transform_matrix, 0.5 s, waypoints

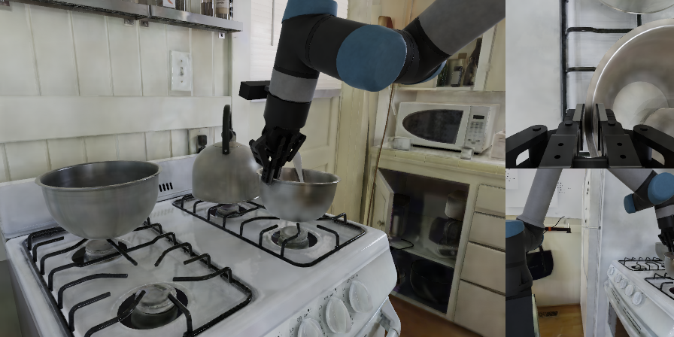R 647 -169 162, 28 -15 -95, -32 -94 5, 10. Camera 392 366 315, 47 -85 -23, -88 -48 0
matrix: 0.903 -0.323 0.283 0.647 -0.292 -0.945 -0.147 -0.169 0.315 0.049 -0.948 0.162; gripper: 0.010

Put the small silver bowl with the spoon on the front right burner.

matrix: 0.906 -0.323 0.274 0.647 -0.287 -0.944 -0.164 -0.167 0.311 0.070 -0.948 0.156; gripper: 0.032
